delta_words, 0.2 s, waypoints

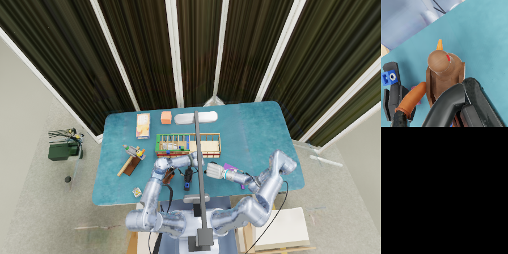R 122 1252 413, 2 100 0, -99 2 15, 65, tips -43 82 127, -59 136 143, -43 77 79, -57 76 66, -73 78 57. L -171 1262 385, 16 95 -27, -88 26 39, 52, tips 16 88 127, 34 137 143, 30 84 80, 44 81 69, 59 84 56. Camera 1354, -2 86 51, 100 2 0

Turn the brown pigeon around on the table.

R right 0 tipaway 0 open 6t500501499i500498500l500500500 L left 1 up 8 away 1 tipaway 1 close 48i500499500l500500500
